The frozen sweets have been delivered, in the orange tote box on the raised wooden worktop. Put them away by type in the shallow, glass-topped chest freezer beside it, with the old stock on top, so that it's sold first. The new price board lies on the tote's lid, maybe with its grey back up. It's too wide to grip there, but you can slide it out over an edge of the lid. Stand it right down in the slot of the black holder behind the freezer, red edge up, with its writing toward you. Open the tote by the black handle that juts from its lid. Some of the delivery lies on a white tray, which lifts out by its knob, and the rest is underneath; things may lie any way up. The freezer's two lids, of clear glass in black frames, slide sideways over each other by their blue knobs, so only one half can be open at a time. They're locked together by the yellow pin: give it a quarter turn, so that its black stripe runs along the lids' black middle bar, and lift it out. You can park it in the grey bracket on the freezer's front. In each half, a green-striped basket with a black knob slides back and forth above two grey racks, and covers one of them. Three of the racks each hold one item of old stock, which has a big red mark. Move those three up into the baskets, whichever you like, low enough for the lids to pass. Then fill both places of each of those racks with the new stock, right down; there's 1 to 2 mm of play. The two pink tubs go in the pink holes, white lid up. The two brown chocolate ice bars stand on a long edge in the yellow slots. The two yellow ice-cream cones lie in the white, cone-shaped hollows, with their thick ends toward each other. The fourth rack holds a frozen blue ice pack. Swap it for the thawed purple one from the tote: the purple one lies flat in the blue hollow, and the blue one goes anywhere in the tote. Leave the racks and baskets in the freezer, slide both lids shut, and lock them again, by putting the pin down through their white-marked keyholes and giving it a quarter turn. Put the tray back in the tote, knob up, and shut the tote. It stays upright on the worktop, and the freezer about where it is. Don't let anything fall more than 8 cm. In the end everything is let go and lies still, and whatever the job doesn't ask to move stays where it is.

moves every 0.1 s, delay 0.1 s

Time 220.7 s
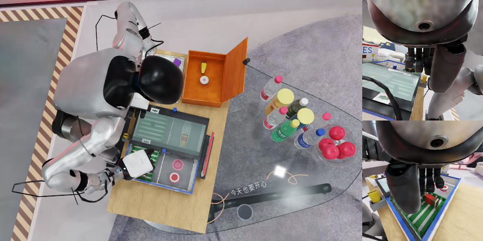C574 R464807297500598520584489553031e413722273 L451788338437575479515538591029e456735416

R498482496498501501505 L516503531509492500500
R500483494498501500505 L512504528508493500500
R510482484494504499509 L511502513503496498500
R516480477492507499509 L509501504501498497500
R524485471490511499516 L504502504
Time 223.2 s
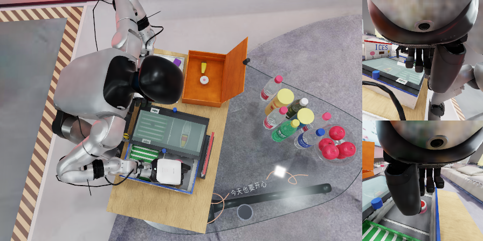C574 R497805284512599505599488505055e415743278 L456789346439577480507530595029e456726419

R499503488496502501505
R499501489496502501505
R500500489496502501505
R499500488496502501505
R499500488496503501505
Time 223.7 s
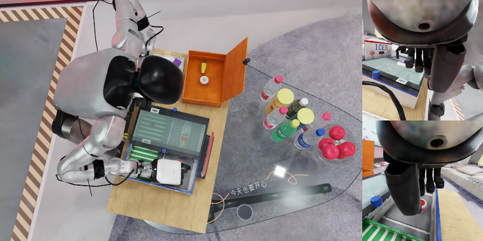C574 R497805283512599505599488505055e416744278 L456789346439577480507530595029e456726419

R500500490497502501505
R500500493498502501505
R500500496499501500505
R500500498499501500505
R500500499500500500505
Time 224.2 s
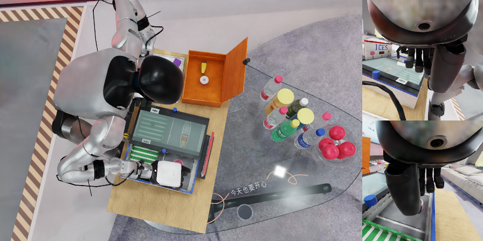C574 R497805281511599502599489503055e416744278 L456789346439577480507530595029e456726419

R500500500500500500505
R500500501500500500505
R500500501501500500505
R500500501500500500505
R500500501500500500505
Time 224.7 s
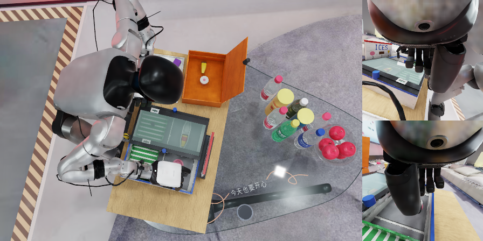C574 R497805281511599502599489503055e416744278 L456789346439577480507530595029e456726419

R500500501500500500505
R500500501500499500505
R500500500500499500505
R500487500500500500505
R500474499500500500505
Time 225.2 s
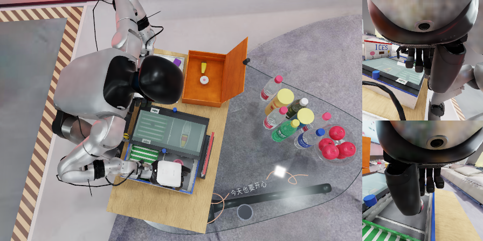C574 R497805281511599502599489504055e416742277 L456789346439577480507530595029e456726419

R501465503503499500505
R503462507506498499505
R503471515514496500505
R505479521519493500505
R502487529522491501505
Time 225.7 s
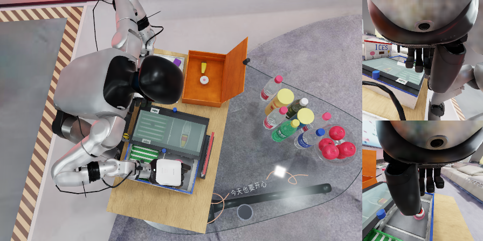C574 R497792285509599515599490508055e415735274 L456789346439577480507530595029e456726419

R500490532521491501505
R495495536518491503505
R492498539515490503505
R490501537513491503505e503507500
R493501524509494503505e501507502
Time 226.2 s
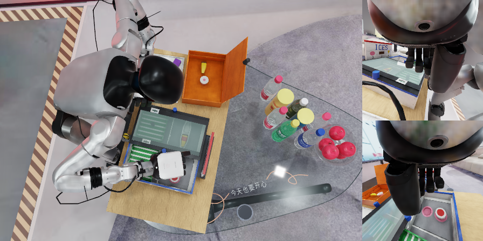C574 R495790300502592538597489521055e417733271 L456789346439577480507530595029e456726419

R493502520506495503505
R492503520505495503505
R493503521505495502505
R494501519505495502505
R494501516504496502505
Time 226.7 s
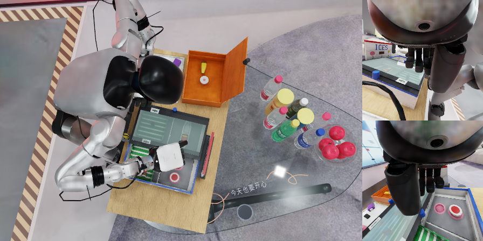C574 R493790309497589545596490527055e418736271 L456789346439577480507530595029e456726419

R495501513504497502505
R496501512503498501505
R496501511503498501505
R496501510503498501505
R497500510503498501505
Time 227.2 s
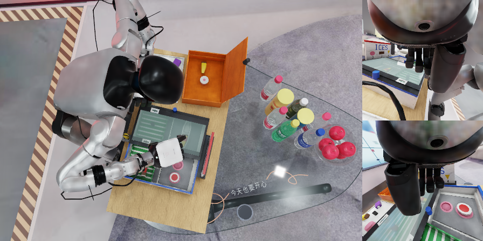C574 R491791313494588548595491530055e418737271 L456789346439577480507530595029e456726419

R498500508502498501505e499506504
R498500505501499501505e498505504
R498499504501499501505
R498500503501499501505
R498499503502499500505
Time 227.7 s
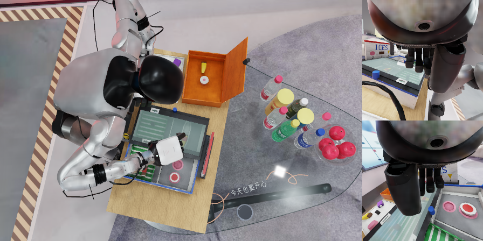C574 R491791314492587548595491531055e418738272 L456789346439577480507530595029e456726419

R499500502501500500505
R499500501501500500505
R500500500501501500505
R500500500501500500505
R500500500500500500505
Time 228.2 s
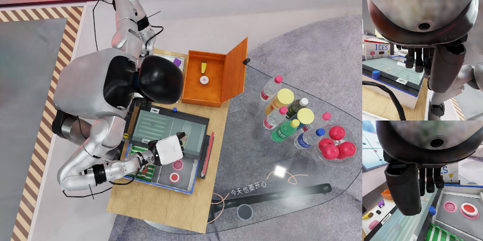C574 R491791315493587549594490532055e418738272 L456789346439577480507530595029e456726419

R499500500500500501505
R500500500500500501505
R500499501500500500505
R500499500500500500505
R500499500500500500505
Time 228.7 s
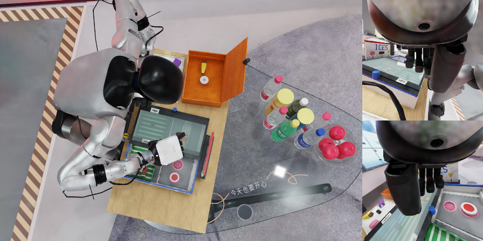C574 R491791315492587549594491532055e418738272 L456789346439577480507530595029e456726419

R501500500500500500505
R500500500500500500505
R499500501500500500505
R501504494498502499505
R502508488495503499505
R503512483493505499505
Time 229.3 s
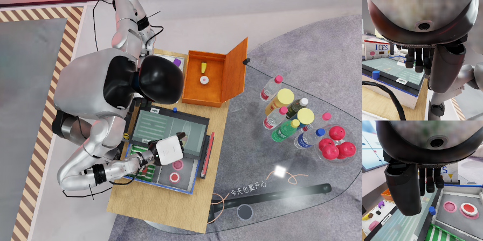C574 R491791314494588548595490530055e418738272 L456789346439577480507530595029e456726419

R503513481492505499505
R503513480492506498500
R503513480492505498500
R503513480492505498500
R503513480491505499500
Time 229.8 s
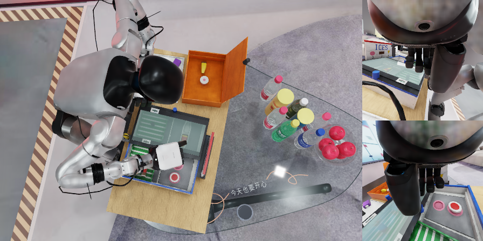C574 R492796306499592539597491524055e416739274 L456789346439577480507530595029e456726419

R503513480491506499505
R502517474490507500500
R502521468488509500500
R503523463487510501500e497509509
R504527457485511502500
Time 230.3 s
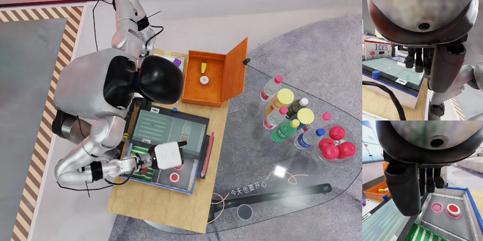C574 R493796307505593536596485524057e415740276 L456789346439577480507530595029e456726419

R504532451484513503500
R506535446482514503500
R507539443482515503500
R510543442482515503500
R512547444483514502500
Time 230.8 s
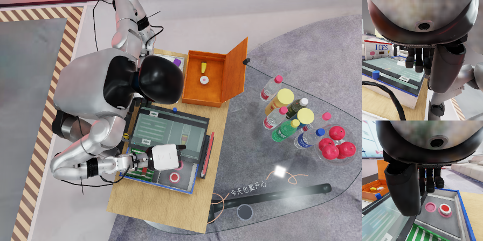C574 R492796300510596525597485518058e412740280 L456789346439577480507530595029e456726419

R515551446484513502500
R517551455487510503500
R500500500500500500500
R500500500500500500500
R492475515504497498500
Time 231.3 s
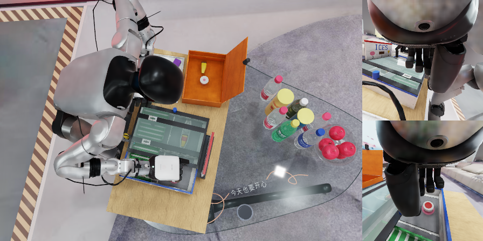C574 R489798294508598518599489513059e412742282 L456789346439577480507530595029e456726419

R514491498500501495500
R501500498
hold
R499485499
R499470499
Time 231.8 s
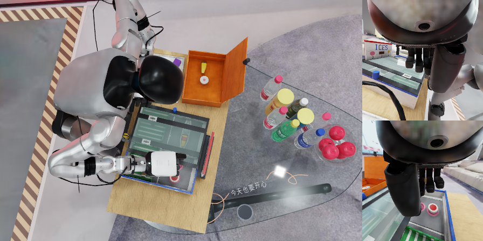C574 R493795294513597518598485511059e410737282 L456789346439577480507530595029e456726419

R501474500
R504485501
R502497499
hold
hold
